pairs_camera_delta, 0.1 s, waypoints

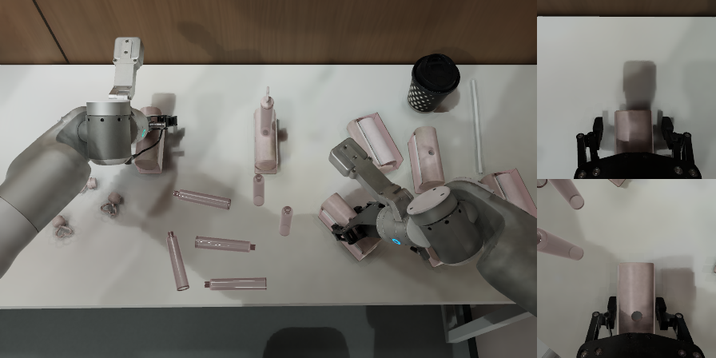R 141 71 871, -31 5 95, 77 -57 28, 46. L -226 -111 955, -2 -17 98, 100 -1 2, 68. Camera 872, 2 -42 -91

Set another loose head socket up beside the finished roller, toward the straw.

R: position x=-2 y=-11 z=-11 rotation rx=-0.6 ry=-0.1 rz=-0.5 grip=-46 | L: position x=+1 y=-6 z=-25 rotation rx=+0.3 ry=+0.0 rz=+0.0 grip=+2
